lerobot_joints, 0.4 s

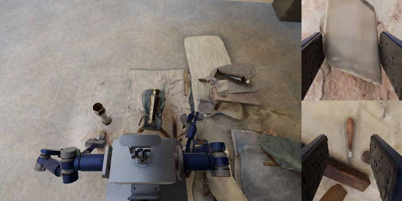R joints -84 100 113 -91 -13 95 38, 369 -347 106, -6 0 -100, -87 -48 5, 37. L joints 56 34 25 -86 43 39 -136, 315 445 38, 61 -6 -79, -10 -100 0, 50. Camera -120 -44 1502, 50 1 -87, 0 -100 -1
{"right_j1.pos": -84.3, "right_j2.pos": 100.2, "right_j3.pos": 113.2, "right_j4.pos": -90.9, "right_j5.pos": -13.1, "right_j6.pos": 95.4, "right_j7.pos": 38.0, "right_grip.pos": 43, "left_j1.pos": 56.3, "left_j2.pos": 34.4, "left_j3.pos": 25.2, "left_j4.pos": -85.8, "left_j5.pos": 42.9, "left_j6.pos": 38.7, "left_j7.pos": -135.5, "left_grip.pos": 58}

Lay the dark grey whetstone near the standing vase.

{"right_j1.pos": -84.3, "right_j2.pos": 100.2, "right_j3.pos": 113.2, "right_j4.pos": -90.9, "right_j5.pos": -13.1, "right_j6.pos": 95.4, "right_j7.pos": 38.0, "right_grip.pos": 42, "left_j1.pos": 57.2, "left_j2.pos": 36.0, "left_j3.pos": 25.3, "left_j4.pos": -83.3, "left_j5.pos": 43.9, "left_j6.pos": 39.4, "left_j7.pos": -137.6, "left_grip.pos": 12}
